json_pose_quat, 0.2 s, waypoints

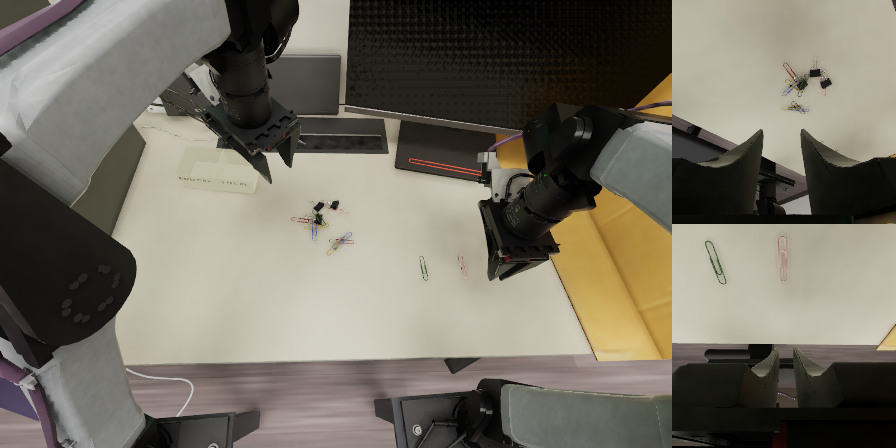R 206 -293 99, -1 0 -100, -2 -100 0, 15. L 364 49 176, 13 5 -99, 69 -72 6, 38. Camera 57 -5 544, 48 -8 -87, -7 -100 5
{"right": {"position": [0.206, -0.293, 0.099], "rotation": [0.001, 1.000, -0.010, -0.005], "gripper": 0.015}, "left": {"position": [0.364, 0.049, 0.176], "rotation": [0.003, 0.925, 0.374, 0.071], "gripper": 0.038}}

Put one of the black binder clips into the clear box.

{"right": {"position": [0.205, -0.298, 0.096], "rotation": [0.000, 1.000, 0.001, -0.008], "gripper": 0.016}, "left": {"position": [0.379, 0.012, 0.156], "rotation": [0.005, 0.894, 0.447, 0.042]}}
